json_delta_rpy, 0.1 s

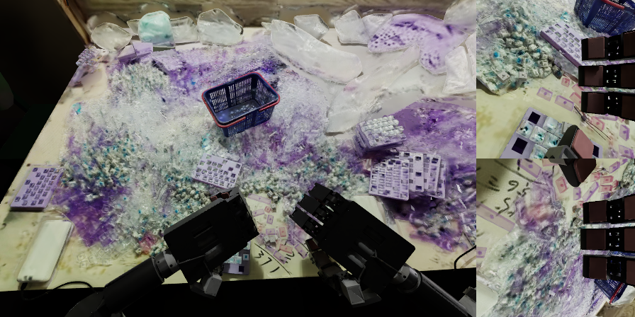R 327 -180 105, 1 85 -53, 99 6 11, 36, tips -23 92 161, -34 129 158, -38 149 132, -36 167 106. L 342 21 69, -14 -65 -75, -96 26 -5, 35, tips -19 -100 155, -32 -134 151, -39 -152 126, -38 -171 100. Camera 215 1 619, 53 -3 -85, -3 -100 2

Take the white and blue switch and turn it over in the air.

{"right": {"grip": 0.30}, "left": {"position": {"x": -1.3, "y": 0.1, "z": 6.0}, "rotation": {"roll": -1.1, "pitch": 0.1, "yaw": 0.1}}}
